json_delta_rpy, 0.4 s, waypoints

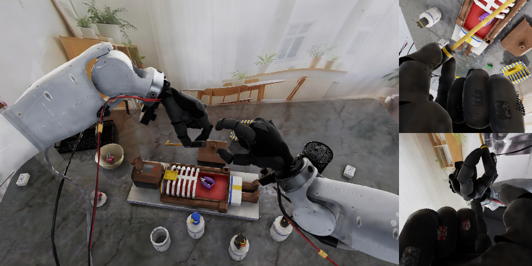R 426 -61 311, 7 98 -16, -78 -5 -62, 37, tips -20 -127 218, -6 -167 203, -6 -114 116, 1 -118 100, 4 -112 83. L 452 -4 265, -75 -18 -64, 54 -72 -43, 12, tips -6 158 190, 0 165 181, -14 134 98, -5 130 90, 3 129 80. Camera 93 -19 711, 66 1 -75, -1 -100 -2

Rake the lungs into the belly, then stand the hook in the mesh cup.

{"right": {"position": {"x": -2.5, "y": 9.8, "z": 3.1}, "rotation": {"roll": 1.0, "pitch": -0.6, "yaw": 0.5}, "grip": 0.41, "thumb": {"thumb_x": 0.4, "thumb_y": -0.2, "thumb_z": -0.1}, "index": {"index_x": 0.0, "index_y": 0.1, "index_z": 0.0}, "middle": {"middle_x": 0.2, "middle_y": 0.0, "middle_z": 0.2}, "little": {"little_x": -0.1, "little_y": -0.1, "little_z": -0.1}}, "left": {"position": {"x": 4.3, "y": 6.1, "z": 7.4}, "rotation": {"roll": -1.0, "pitch": 0.6, "yaw": 0.5}, "grip": 0.00, "thumb": {"thumb_x": -0.7, "thumb_y": 0.1, "thumb_z": 0.2}, "index": {"index_x": -0.3, "index_y": 0.6, "index_z": 0.3}, "middle": {"middle_x": 0.1, "middle_y": 0.0, "middle_z": 0.1}}}
